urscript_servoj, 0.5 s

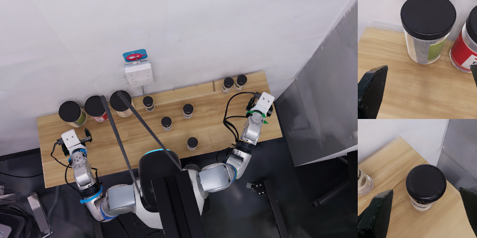R joints -19 -25 -40 8 21 52 -8, 266 -429 113, 60 -50 -63, -65 -76 -1, 62. L joints -3 27 30 -25 -31 62 3, 281 308 154, 81 16 -57, 19 -98 0, 79. Camera -51 -25 1507, 22 -5 -97, -21 -98 0
servoj([-0.3306, -0.4419, -0.7054, 0.1452, 0.3715, 0.9115, -0.1444]) # right
rq_move(57) # right
servoj([-0.0548, 0.4710, 0.5172, -0.4448, -0.5473, 1.0762, 0.0495]) # left
rq_move(2) # left

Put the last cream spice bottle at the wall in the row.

servoj([-0.4355, -0.5030, -0.6607, 0.4513, 0.3119, 0.7245, -0.0853]) # right
rq_move(82) # right
rq_move(0) # left
